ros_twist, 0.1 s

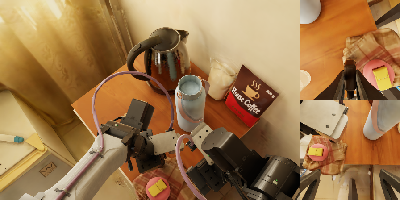R 195 -70 182, 47 33 -82, 56 -83 -1, 89. L 245 51 92, 4 -31 -95, -98 -18 2, 15. Camera 5 -3 862, 48 6 -87, -11 -98 -13

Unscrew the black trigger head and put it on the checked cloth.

right_twist: {linear: {x: 0.000, y: 0.004, z: 0.000}, angular: {x: 0.00, y: 0.00, z: 0.00}}
right_gripper: {position: 0.090}
left_twist: {linear: {x: -0.015, y: 0.011, z: -0.032}, angular: {x: 0.01, y: 0.06, z: 0.00}}
left_gripper: {position: 0.000}
